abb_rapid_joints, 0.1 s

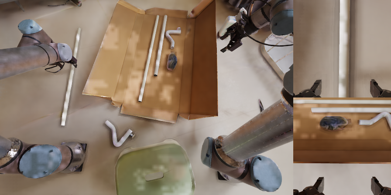R joints 70 -69 92 -107 -65 77, 637 -394 161, 5 42 -91, 99 -13 -1, 86. L joints 90 -69 111 -132 -90 -5, 541 552 41, 0 0 -100, -10 99 0, 88. Camera 76 1 756, 35 4 -94, 5 -100 -2
T_ROB_R: MoveAbsJ [70.2,-68.6,91.6,-107.0,-65.2,76.7], vmax, fine, tool0;
T_ROB_R: g_MoveTo 86.2;
T_ROB_L: MoveAbsJ [89.9,-69.4,111.4,-131.8,-90.0,-5.3], vmax, fine, tool0;
T_ROB_L: g_MoveTo 87.5;

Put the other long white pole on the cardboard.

T_ROB_R: g_MoveTo 86.7;
T_ROB_L: MoveAbsJ [89.7,-67.2,112.8,-135.2,-89.9,-5.5], vmax, fine, tool0;
T_ROB_L: g_MoveTo 87.6;
